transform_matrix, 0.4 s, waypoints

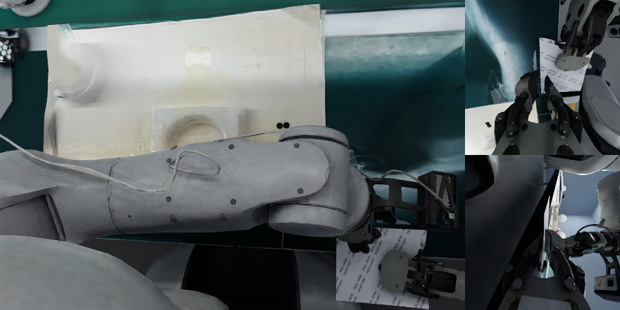R 92 -284 8, 14 97 -20, 8 19 98, 2. L 154 -267 37, -16 -34 -93, -99 4 15, 9. Camera 149 -201 721, 15 21 -97, 4 -98 -20
right matrix: -0.986 0.079 0.143 0.092 0.156 0.193 0.969 -0.284 0.049 0.978 -0.203 0.008; gripper: 0.002
left matrix: 0.018 -0.988 -0.156 0.154 -0.940 0.036 -0.340 -0.267 0.341 0.153 -0.927 0.037; gripper: 0.009

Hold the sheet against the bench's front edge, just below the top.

right matrix: -0.988 0.032 0.153 0.063 0.157 0.160 0.975 -0.228 0.007 0.987 -0.163 0.012; gripper: 0.000
left matrix: 0.024 -0.982 -0.186 0.263 -0.937 0.042 -0.347 -0.203 0.349 0.183 -0.919 0.044; gripper: 0.020
